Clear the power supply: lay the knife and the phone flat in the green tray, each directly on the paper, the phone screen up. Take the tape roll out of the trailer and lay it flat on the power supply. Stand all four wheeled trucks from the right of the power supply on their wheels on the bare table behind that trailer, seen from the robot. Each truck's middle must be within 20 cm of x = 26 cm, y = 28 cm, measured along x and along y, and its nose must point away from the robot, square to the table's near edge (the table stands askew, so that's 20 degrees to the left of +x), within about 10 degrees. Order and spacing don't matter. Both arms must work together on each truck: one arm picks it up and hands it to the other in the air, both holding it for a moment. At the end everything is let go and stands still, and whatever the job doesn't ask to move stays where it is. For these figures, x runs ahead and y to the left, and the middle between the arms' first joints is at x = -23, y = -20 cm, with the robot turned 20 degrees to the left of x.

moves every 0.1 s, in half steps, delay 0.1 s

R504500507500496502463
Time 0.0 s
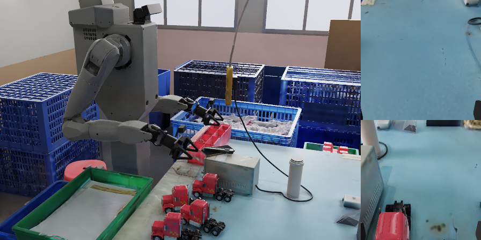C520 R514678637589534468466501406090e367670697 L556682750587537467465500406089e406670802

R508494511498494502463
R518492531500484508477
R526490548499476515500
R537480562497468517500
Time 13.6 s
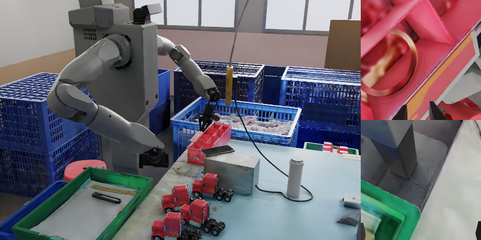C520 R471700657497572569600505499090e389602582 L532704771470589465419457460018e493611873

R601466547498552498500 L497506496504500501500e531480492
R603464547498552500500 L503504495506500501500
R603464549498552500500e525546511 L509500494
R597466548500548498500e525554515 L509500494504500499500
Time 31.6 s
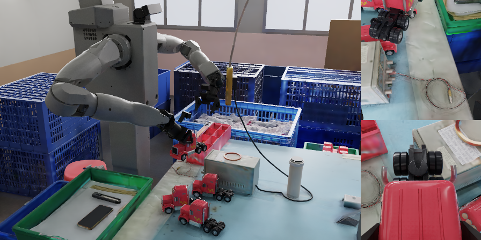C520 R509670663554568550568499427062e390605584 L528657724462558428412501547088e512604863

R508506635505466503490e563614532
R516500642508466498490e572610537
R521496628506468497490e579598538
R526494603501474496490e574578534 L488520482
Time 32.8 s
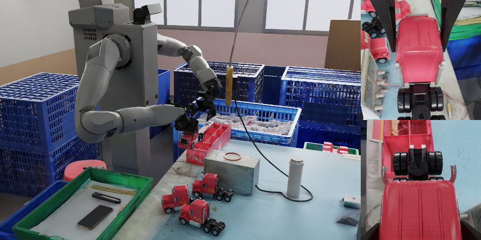C520 R512674698535568564588501452062e410631594 L522664716460556428412499548088e515610857

R501494504
R501494504
R500494502
R500496502
hold
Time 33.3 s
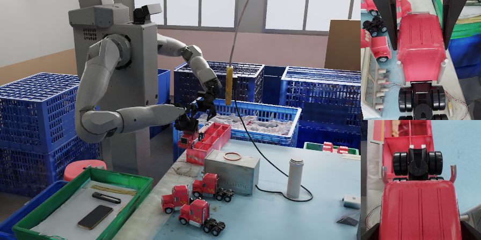C520 R512673698535568565588500453062e410631594 L522665716460556428412500548088e515611857

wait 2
L491510487500498500500
L482522473
L464540450500498500500
L448556431
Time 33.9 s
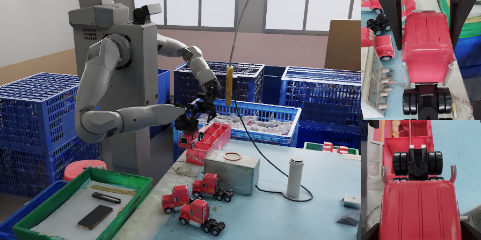C520 R512673698535568565588500453062e410631594 L522667713463557427411501545088e516613855

L446554435
L456542443499502504500
L476524462
L488514478e497526482
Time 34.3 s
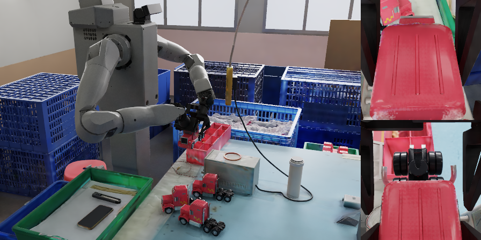C520 R512673698535568565588500453062e410631594 L513677700462557427411500545088e518623846

L494506491500500500460e495516493
L495504497500500500460
L496500499500500500460
L500500498500498500460
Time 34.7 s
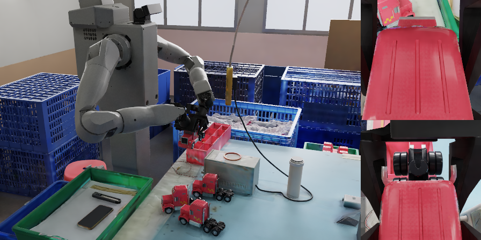C520 R512673698535568565588500452062e410631594 L513678700463557427411500545061e518625845

L500500498500498500460
L500502498500500500460
hold
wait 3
R500500500500500500529
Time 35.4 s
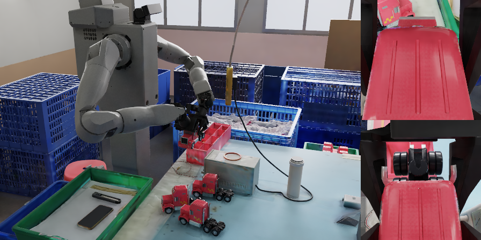C520 R512673698535568565588500453062e410631594 L513678700463557427411500545061e518625845

R500500500500500500529
R500500500500500500526
R501506494498502500507 L498496500
R501506494 L498494500
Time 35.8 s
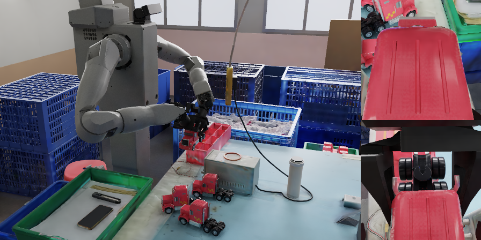C520 R512672699535567566588501453089e410631594 L513680700464558427410500544061e518625845

R501506496 L498494500
R500504498 L500496500
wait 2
R496494491
R490484482
R480464461 L505500513
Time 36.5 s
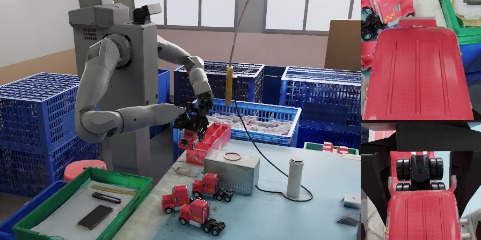C520 R512671699535567566588500453090e409630593 L513679700463558427411500545061e518625845

R471450447 L509500525
R470456430498508502500 L523500555500496500490
R472470422496516503500 L538504580502494500490
R479502412497530505500 L562508598502482500490
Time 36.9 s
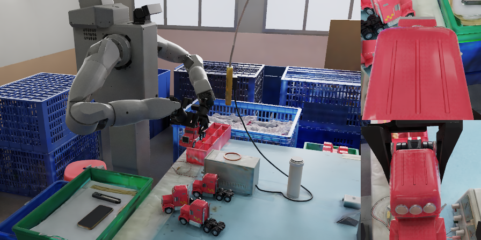C520 R508661686539567563585500448090e400618587 L516678707463556426411500545061e514620851

R483524403497540507500 L579514603504472499490
R482542398498546509500 L604518602504454499490
R483546393498550511500 L619520599504442499490e443458564
R486546389498554511500 L625522596502438500490e447466553
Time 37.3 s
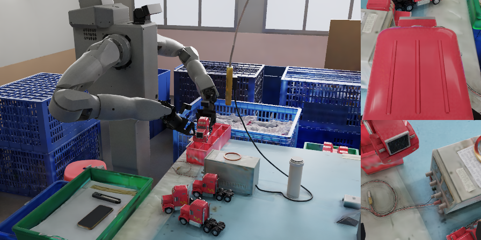C520 R506667666554569548564503423090e388605584 L536679726486557419402501518061e506611864

R489546382498556509500 L624528600502436502490e454468544
R486550376498560509500 L617538605505436503490
R485552372496562509500 L612536602505440503490
R486554366496564509500 L617532595502440502490
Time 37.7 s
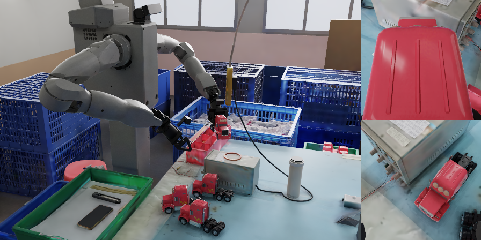C520 R505675645565572524530504405090e382596583 L556684742517557420402499478061e500606871

R487554364498568509500 L621522588502442498490
R487554362498568511500 L619526589502442498490
R487554364500568508500 L615530587502442500490
R500556374499562506500 L615536587502442500490
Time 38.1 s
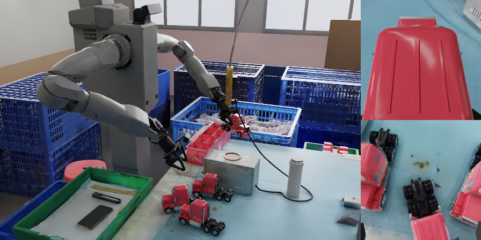C520 R502686612562577485474502403090e380596583 L584689763553558438425499434061e498606872

R506562387499554506500e509568515 L614540582500444500490e502550479
R519558421500536502500e512578518 L611546576500446500490e504564469
R519564439501528504500e514578520 L614558582500442500490
R508562468503516506500 L568608558501460504490
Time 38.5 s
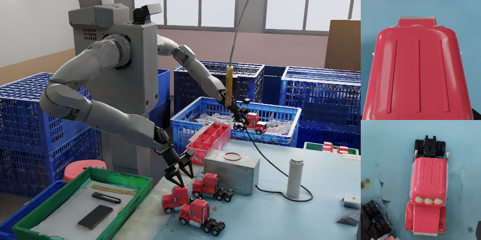C520 R506696592553578466447499415090e382604585 L609695780575557465458499409061e499615867

R509538496 L534622526500480502490
R513508504 L510612500500494502490
R511494494 L496600493
R505496495 L497564494e492546471
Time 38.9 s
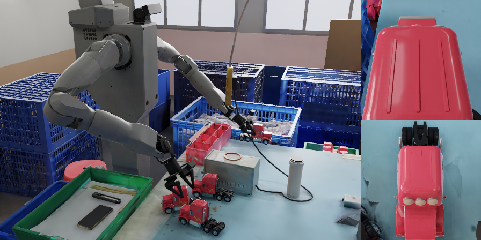C520 R506702593551580468446501416090e384611587 L612718783576559471466498406061e500627859

R504498497 L502534502e491530483
L507510505
L505506503
L502504502
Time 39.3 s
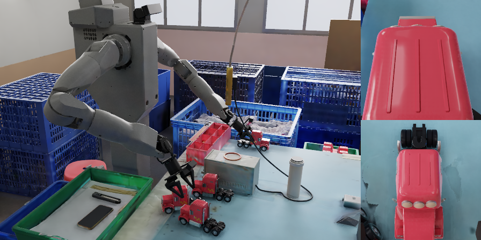C520 R506702593551580468446501416090e384611587 L612723783576559472466498406061e499632856

L503502504
hold
hold
hold
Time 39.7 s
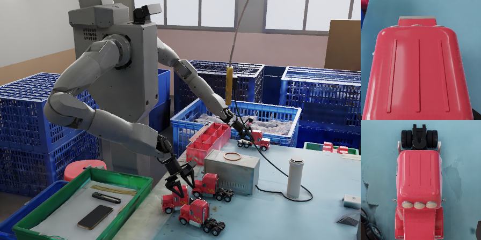C520 R506702593551580468446501416090e384611587 L612723783576558472466499406061e499632856

hold
hold
hold
R507512496 L500500500500500500529
R517524491 L500500500500500500529
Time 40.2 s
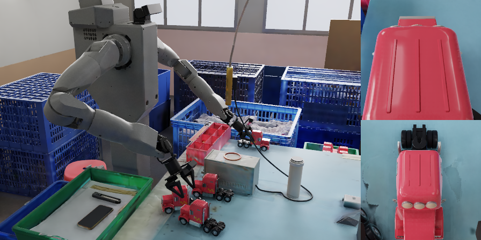C520 R506702592551580468446501416090e384612587 L613723783576558472466499406062e499632856

R531546482500504500500 L500500500500500500526
R544562483 L498502500500500500507
R542562486 L487494505
R533552491 L477486509
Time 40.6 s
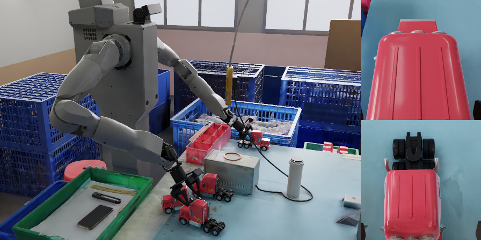C520 R514712587551579466444500417090e388621590 L613722783577557471466499406088e499631857

R521530494 L452468517
R513516495 L432458536
R506508497498500500460 L427458541
R502504498498500500460 L436462539
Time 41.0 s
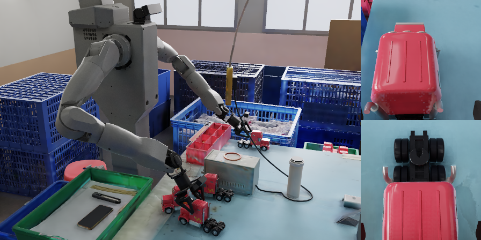C520 R517716585551579466445500417076e392626592 L602713785577557471465499406088e496624864

R500500502500500500460 L458472525
R498502500500502500460 L472484516
R498502500500502500460 L488496511
R496504501498500500460 L493502505
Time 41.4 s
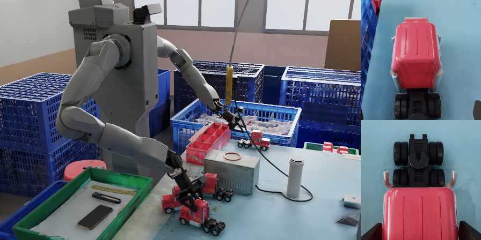C520 R517716586551579467445501417061e392626592 L597709789577557471465499406088e493617870

L494504503
L494504501
L494504503
L494504501
L496504503
hold
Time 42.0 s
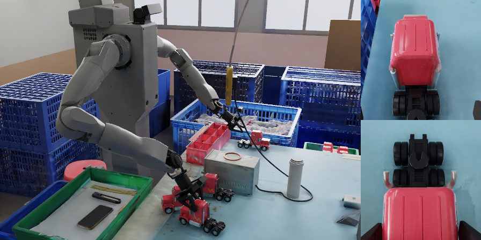C520 R517716586551579466445500417061e392626592 L596709789577557471465499406088e493617870

hold
R499484496
R497468494
R496428489
R497390476
R504358469
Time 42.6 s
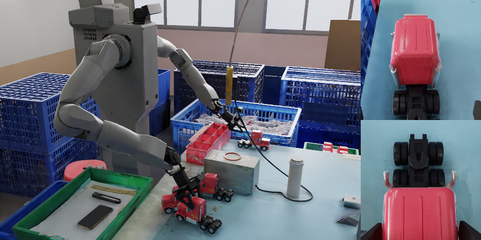C520 R514708586549581468445501417061e389619589 L596709789577557471465499406088e493616870

R502354467497498496490
R500372520500480498490 L487490486500508500500
R499388565498464498490 L474480472500518500500
R500426616500450498490 L446458443502540500500
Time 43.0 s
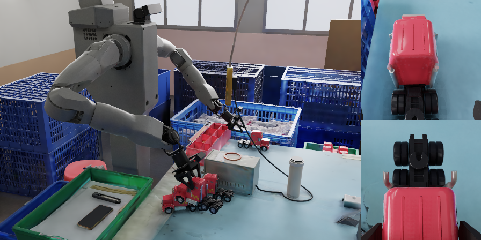C520 R513683588553580472454500411061e385604584 L594707786575557467461498408088e492614871

R503452638502444498490 L422444426502556500500
R503466648502442498490 L410432416502564500500
R499470649502442498490 L412428417502564498500
R503470648502442498490e504530507 L416424413500564498500
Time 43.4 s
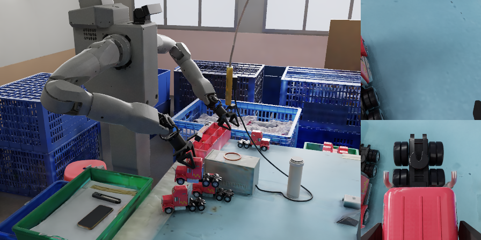C520 R513678613559580493489500401061e384599583 L577698772557558442429498429088e492606875

R508464645501442496490e512546510 L413426411500564498500
R504474654504442497490 L415426411501564496500
R492488665505442503490 L415426409499564496500
R502476657504442497490 L417428410500562498500
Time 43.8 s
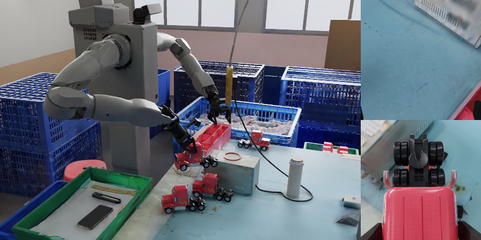C520 R510675646554581521535501406061e388609585 L555683752519558421403498476088e493602876

R515464650505442493490 L421428411499560496500e517536480
R513470640503446495490 L420428406497560496500e522552469
R512476634503450495490 L410436406496560501500
R511478626503454495490 L401460409501556504500
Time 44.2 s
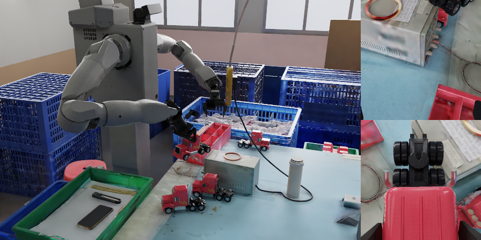C520 R510673674542581542568502427061e399621589 L538669736483558420402498519088e498608870

R511480616503456495490e590532513 L424452405498550498500
R513484595503464495490e583518508 L445468415495536497500
R514488583501466496490e581512508 L459486425495522497500
R516488558501476494490 L470504451498510498500
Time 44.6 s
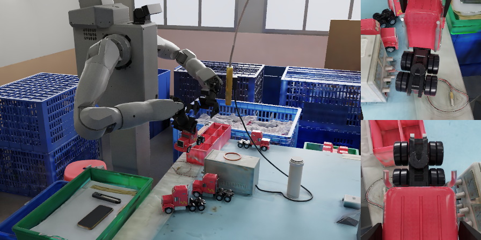C520 R509674693530580552585503447061e412627591 L526663719464557426410501544088e505619861

R516484540503486493490 L478510470e503536475
R508486519504494497490 L495506487e498522488
R501494504e511492496 L497504494
R502494500e507490495
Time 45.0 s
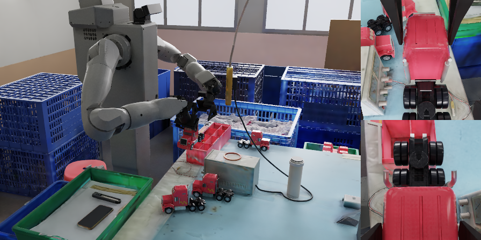C520 R511673698528579554588501452061e418629592 L523664716462556427411500546088e506624857

R504488499
R506488499
R504490501
R500494502
